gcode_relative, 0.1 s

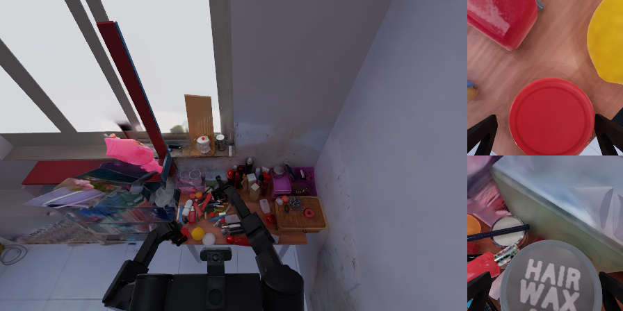R 617 48 75, 57 42 -71, 58 -82 -1, 95. L 352 264 21, 23 -28 -93, -77 -64 0, 87. Camera -74 -65 1241, 64 1 -77, -1 -100 -2

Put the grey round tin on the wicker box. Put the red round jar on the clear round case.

T1 G91 G1 X-0.4 Y1.0 Z-0.1 A-0.1 B0.2 C0.2 S89.0
T2 G91 G1 X0.0 Y0.3 Z0.0 A0.0 B0.0 C0.0 S79.4
